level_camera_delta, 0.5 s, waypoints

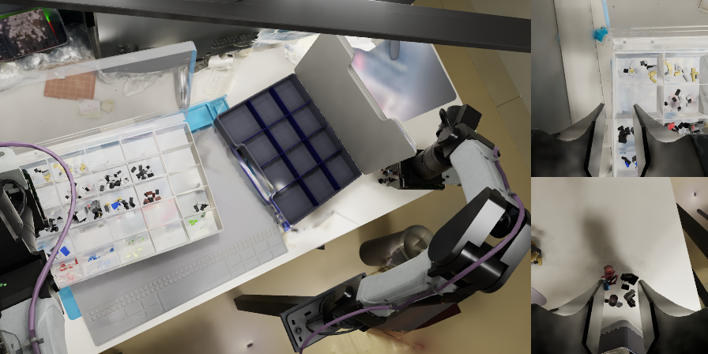R 571 908 250, 19 98 -2, -2 -1 -100, 34. L -177 827 143, -26 66 70, 94 1 34, 28. Camera 936, 28 93 23, 96 -28 0

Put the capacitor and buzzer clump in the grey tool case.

R494397470540483499466 L500500500500500500501
